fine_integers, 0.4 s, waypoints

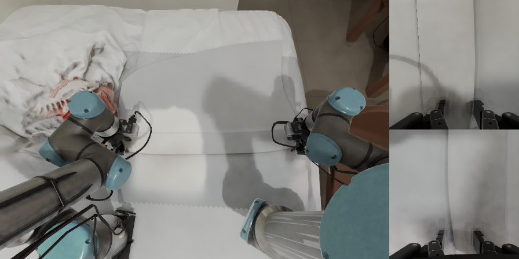R 365 -351 24, 0 0 -100, 99 13 0, 44. L 328 297 24, 0 0 -100, -100 2 0, 43. Camera 81 1 757, 41 4 -91, 6 -100 -2
36478,-35092,2432,20754,23555,-9,4410,32812,29650,2416,21976,-22424,2,4349

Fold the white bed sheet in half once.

36483,-35094,1863,20754,23557,-12,4398,32725,29639,1751,21993,-22404,-37,4388
